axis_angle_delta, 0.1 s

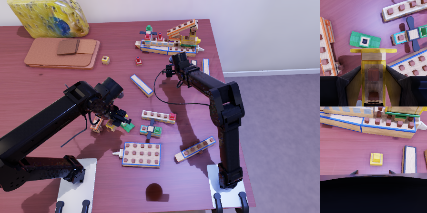R 534 -109 55, 70 8 -71, 11 -99 0, 61. L 197 142 165, 18 -13 -98, -43 -90 4, 31. Camera -110 -43 851, 47 2 -88, 4 -100 0

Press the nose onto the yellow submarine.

right position: 0.8 -0.2 -0.4; rotation: -0.05 -0.21 -0.98 2.4; gripper: 6.1
left rotation: -0.74 -0.29 0.61 0.1; gripper: 0.0
